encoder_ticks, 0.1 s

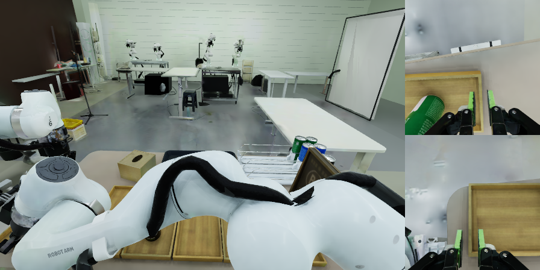R joints 58 62 27 -57 -26 152 0, 241 482 56, 7 61 -79, 99 -11 1, 22. L joints 11 5 3 -128 -2 133 -69, 518 542 53, 0 0 -100, 100 -10 0, 22. Camera -85 -19 558, 90 1 -44, 2 -100 2
2707,2755,2351,1404,1748,3774,2052,22,2179,2105,2081,595,2028,3563,1259,22

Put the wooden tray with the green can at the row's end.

2707,2759,2351,1405,1750,3778,2050,22,2180,2112,2082,594,2026,3572,1262,22
